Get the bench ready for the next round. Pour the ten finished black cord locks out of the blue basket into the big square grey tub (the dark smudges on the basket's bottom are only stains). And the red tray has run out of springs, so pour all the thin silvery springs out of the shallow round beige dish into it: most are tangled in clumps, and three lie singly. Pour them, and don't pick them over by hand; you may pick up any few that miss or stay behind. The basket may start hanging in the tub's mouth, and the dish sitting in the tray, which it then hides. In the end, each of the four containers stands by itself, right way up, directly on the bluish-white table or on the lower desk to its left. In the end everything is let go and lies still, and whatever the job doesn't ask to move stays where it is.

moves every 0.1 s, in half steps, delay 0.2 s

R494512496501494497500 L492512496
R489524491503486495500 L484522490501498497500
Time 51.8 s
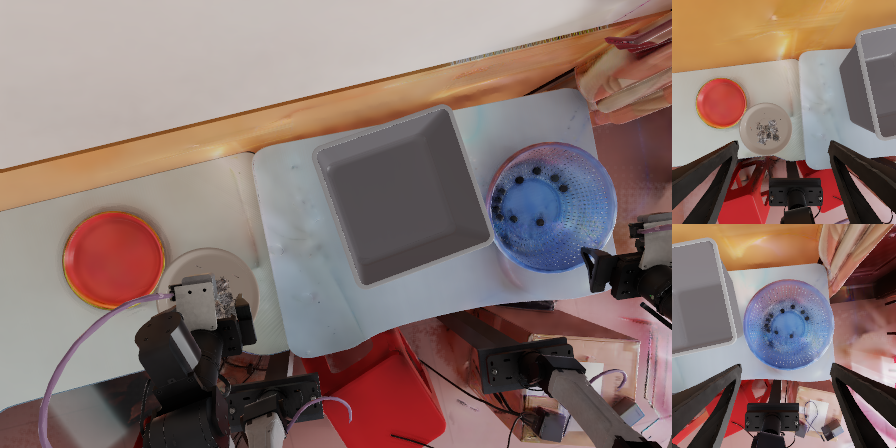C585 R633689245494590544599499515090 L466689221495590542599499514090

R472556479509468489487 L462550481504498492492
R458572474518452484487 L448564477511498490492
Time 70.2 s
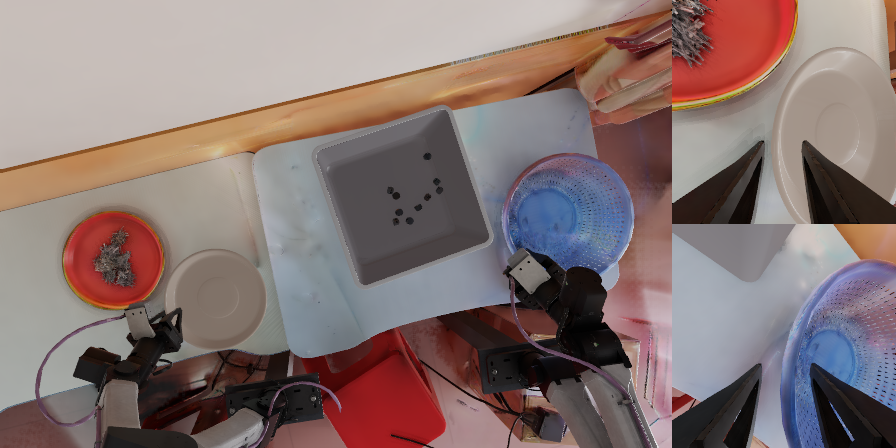C585 R619743235482583552562468572048 L428772200520582554590463523037

hold
L496498501
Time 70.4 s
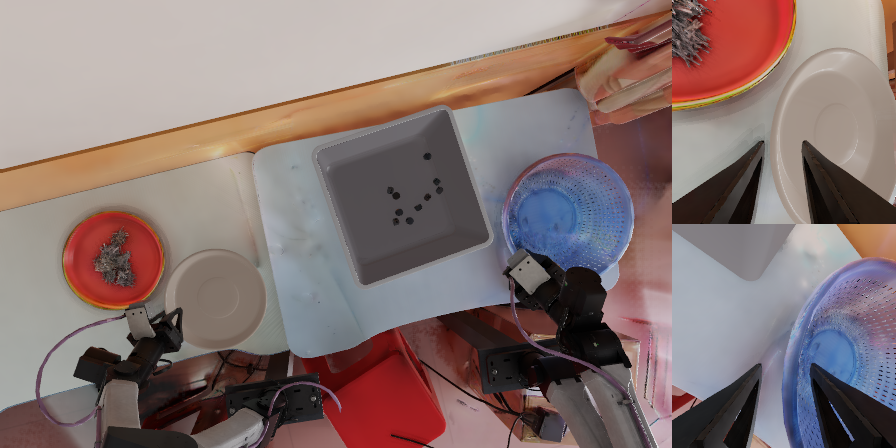C585 R619744235482584552561468572048 L428772200520581555590462523037

L496498501
L496498501
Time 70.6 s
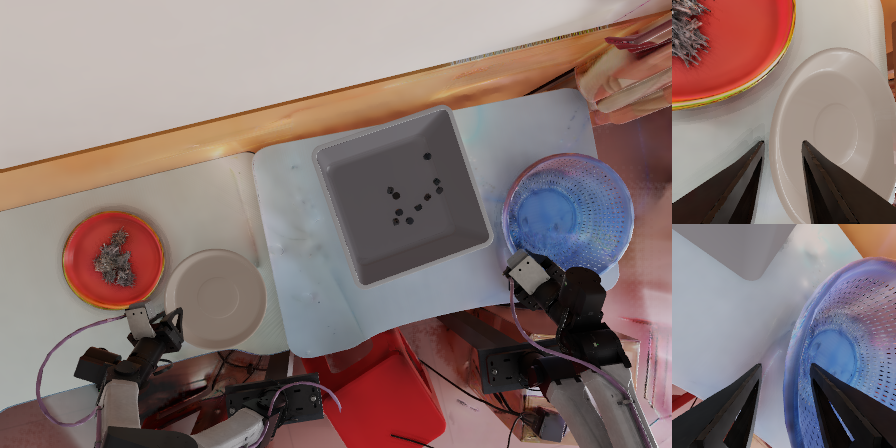C585 R618744234482584552562468572048 L429772200520581555590462523037

L496498501
L496498501
L496498501
L496498501
L496498501
R501492497 L496490495
R504484492 L494484489
R508462479 L488462475
R512444467 L484442463
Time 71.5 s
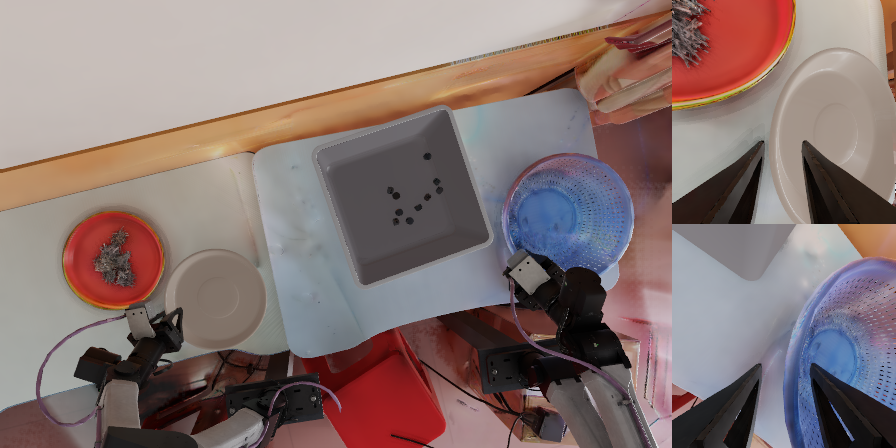C585 R618743234482584552562468572048 L429771200520581555590462523037

R515414462 L482416457
R516396459 L484398457
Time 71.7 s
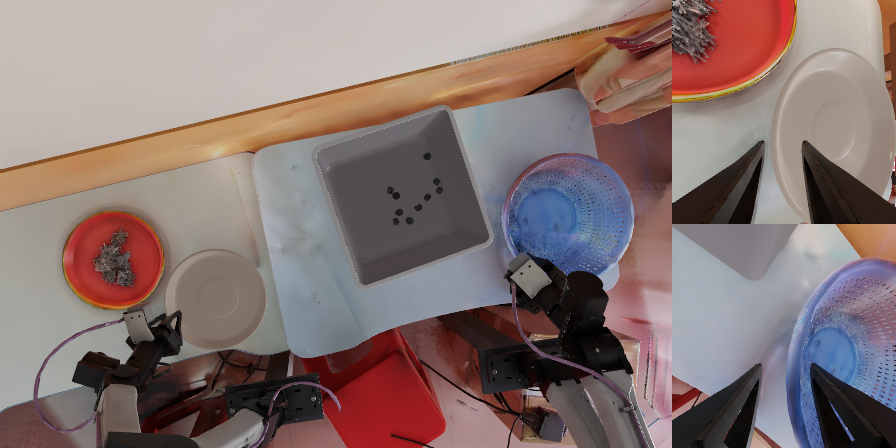C585 R619741232482583552562468572048 L428769198520581555589462524037

R511390463494496500500 L498388467499506498500
R505392465489496499500 L508384474498508494500
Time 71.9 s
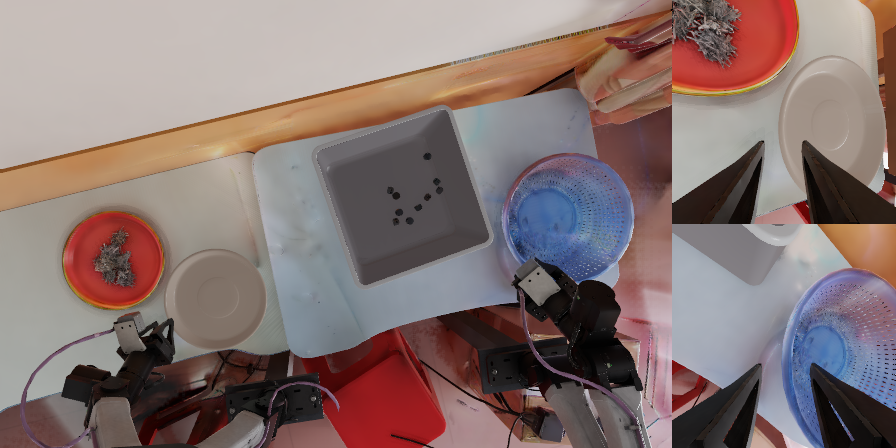C585 R620734230482582555563466570048 L425762194517581556590464525037

R503420470487496500500 L518406484498508492500
R502444474489496499500 L521428487497506490500
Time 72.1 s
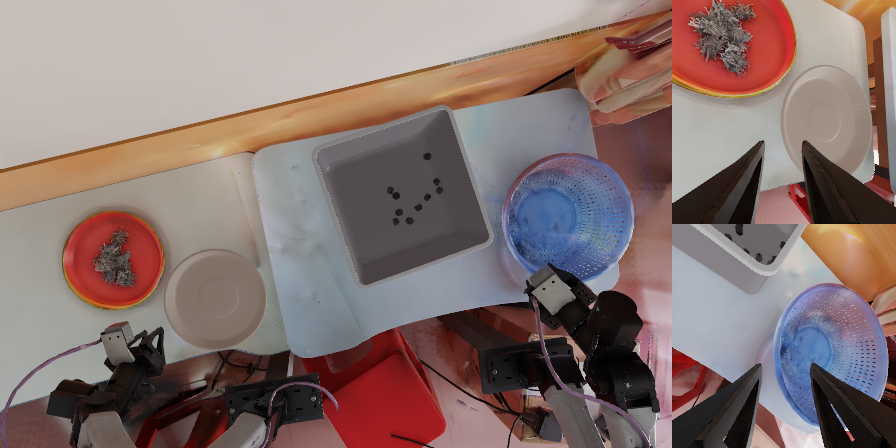C585 R621723229482580557563465569048 L422753192516581556590465525037

R501478479489496499500 L522462491497504490500
R501490485492496501500 L517482493498504492500
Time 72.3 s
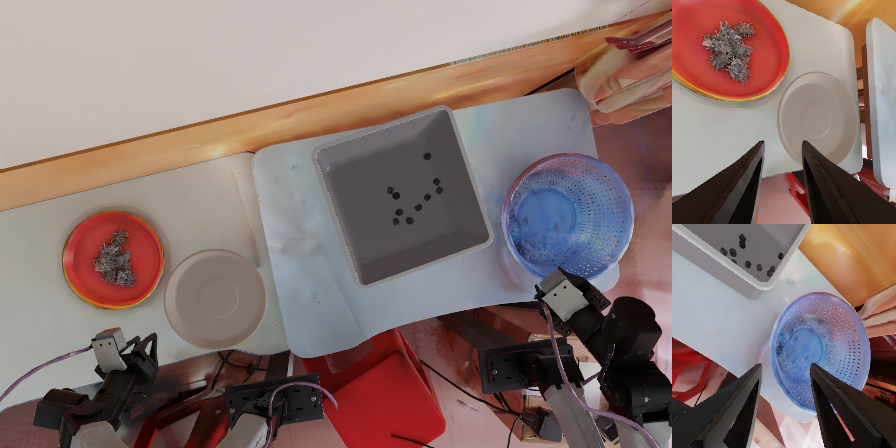C585 R621716228482581556562465570048 L422746191516581556591465524037

R500494494 L509490495
R500490500 L503492495
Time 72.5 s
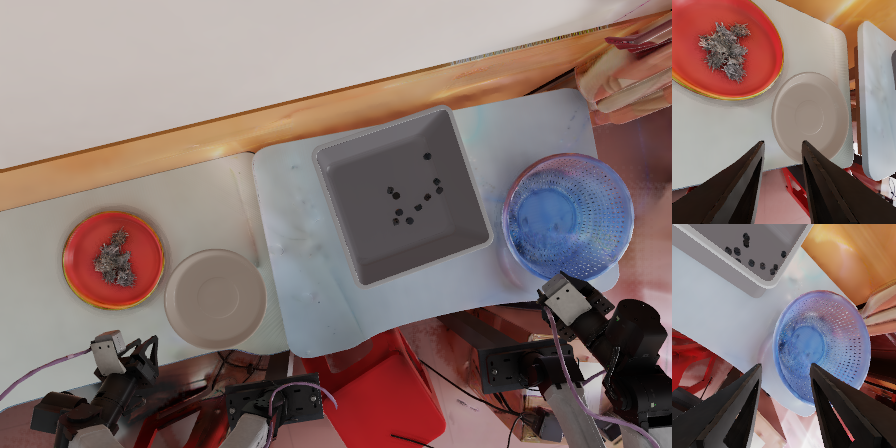C585 R621715226482582554562467571048 L424743191519581556590463523037

R499488503 L499492496
R499486504 L497492497
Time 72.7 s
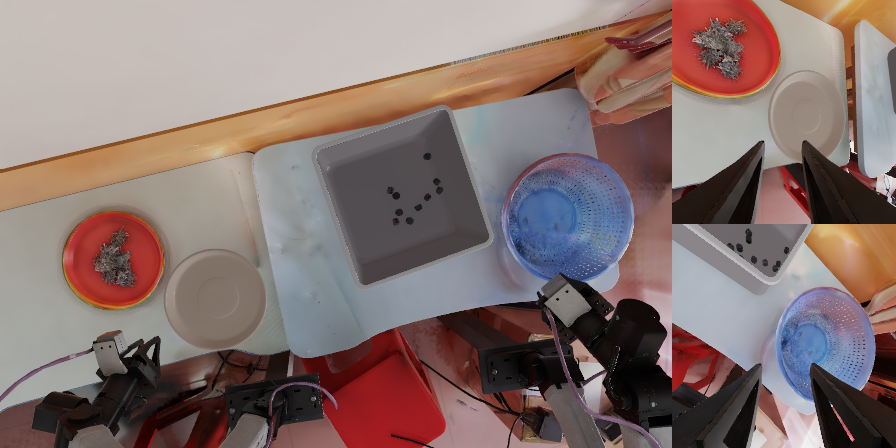C585 R621715225482583552562468572048 L425743191520581556589462523037

R499488504 L495492497
R499492503 L497494497
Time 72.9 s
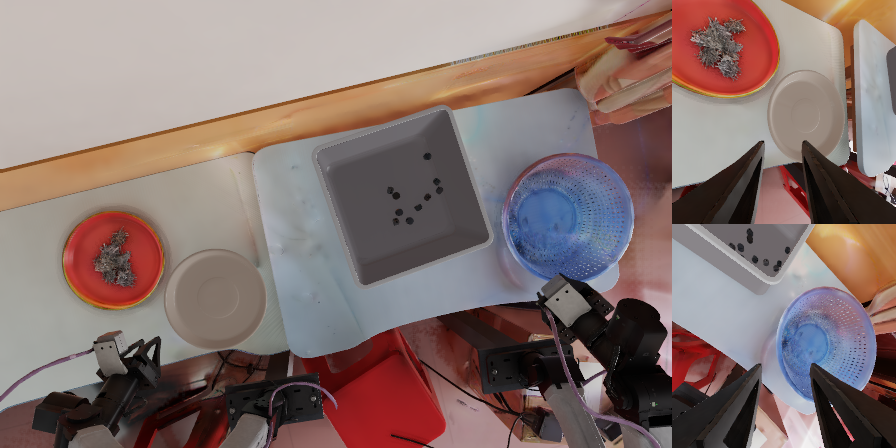C585 R621715225482584552562469572048 L425743191521580556589461523037

hold
hold
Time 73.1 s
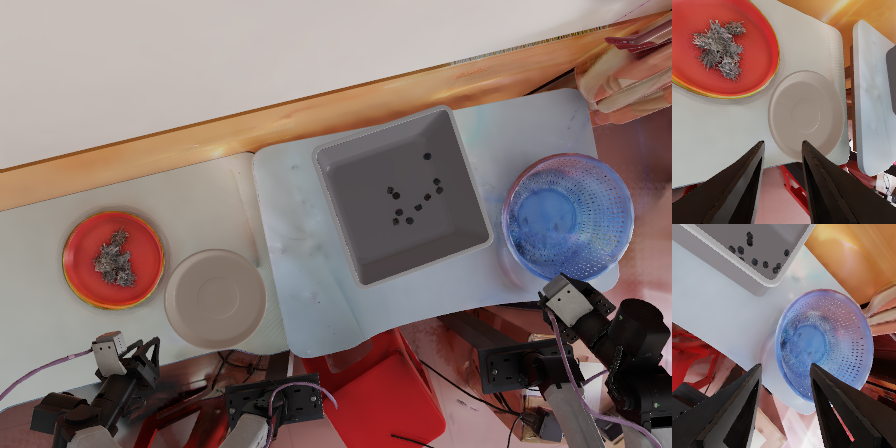C585 R621714226481583552561468572048 L425742191520581556590462522037

hold
hold
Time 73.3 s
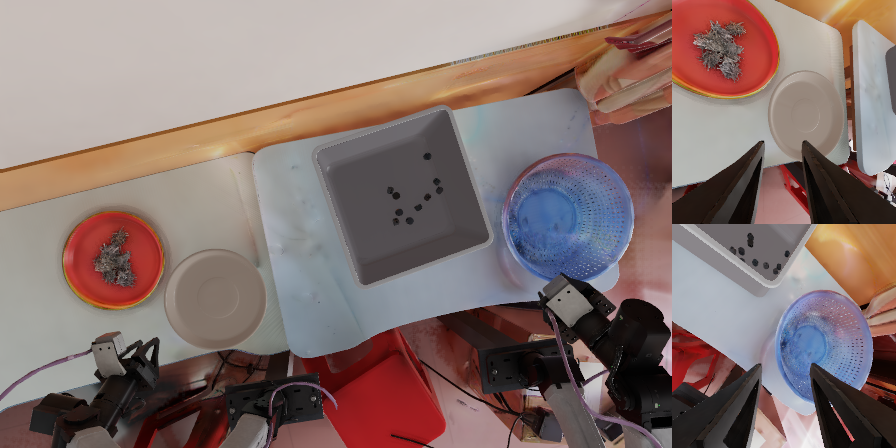C585 R621714226481583552561468573048 L425742190521580556590462522037

hold
hold
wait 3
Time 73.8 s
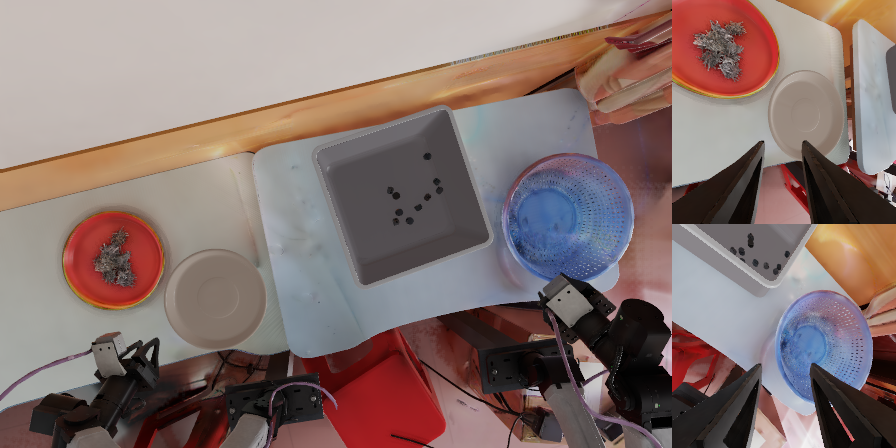C585 R621714226481583552561468573048 L425742190520581555590462522037

hold
hold
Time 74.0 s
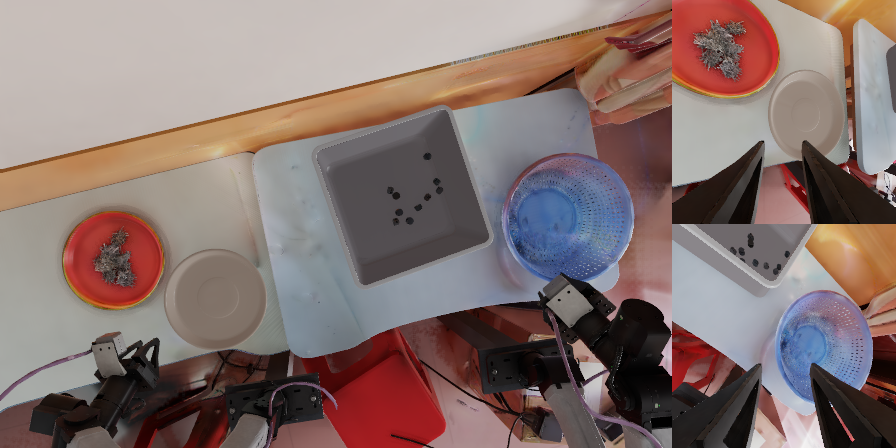C585 R621714226481583552561468573048 L425742190520581555590462522037

hold
hold
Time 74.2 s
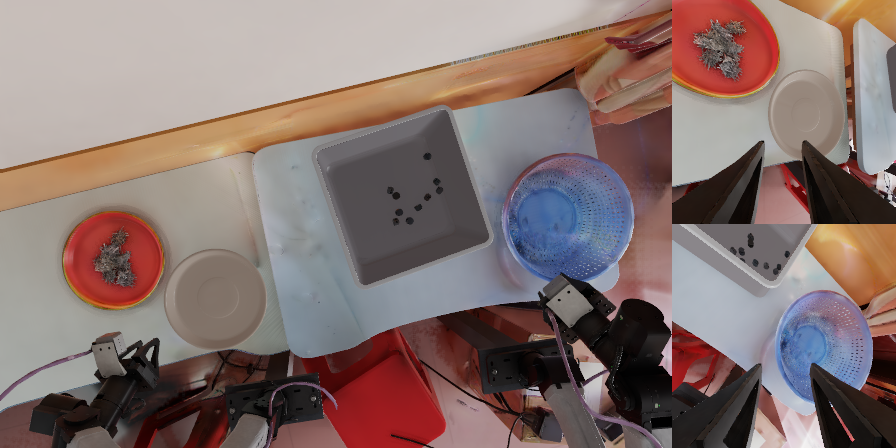C585 R621714226481583552561468573048 L425742190520581555590462522037

hold
hold
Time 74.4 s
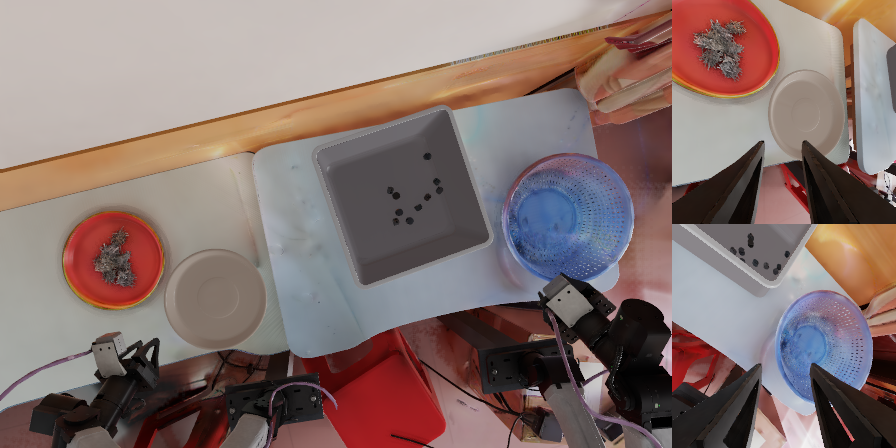C585 R621714226481583552561468573048 L425742190520581555590462522037

hold
hold
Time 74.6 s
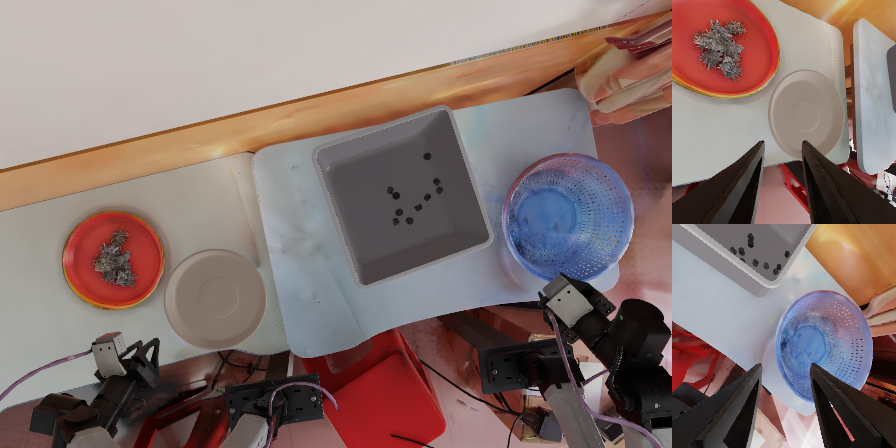C585 R621714226481583552561468573048 L425742190520581555590462522037

done
